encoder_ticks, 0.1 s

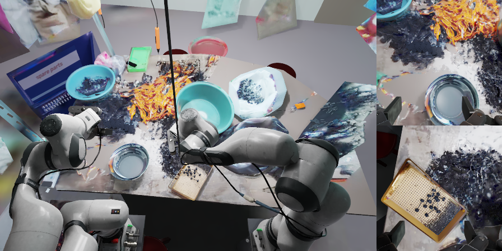R joints 61 5 -10 -126 2 132 -51, 337 42 212, 0 3 -100, 98 18 0, 89. L joints 3 -64 8 -163 3 127 7, 349 440 393, 47 -1 -88, -2 -100 1, 89. Camera -176 13 1264, 55 3 -83, 3 -100 -1
2741,2100,1934,612,2076,3545,1464,89,2081,1320,2145,193,2087,3495,2133,89

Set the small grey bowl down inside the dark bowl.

2738,2084,1934,602,2053,3524,1493,89,2081,1320,2145,193,2087,3495,2133,89
